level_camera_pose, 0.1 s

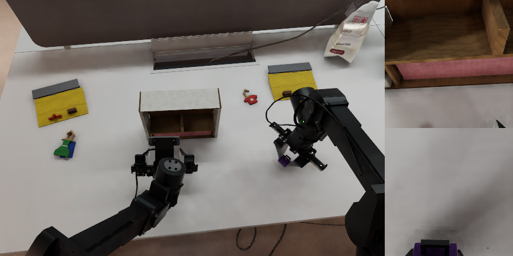R 261 726 315, -9 99 -8, 64 0 -77, 27. L -81 718 335, -8 48 87, 99 9 4, 84. Camera 756, 0 87 50, 100 0 0
R565681329491599492564500423027 L480679334492548587599509504084

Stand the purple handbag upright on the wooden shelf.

R565677329491599492564500423000 L471679333491556582599516500083
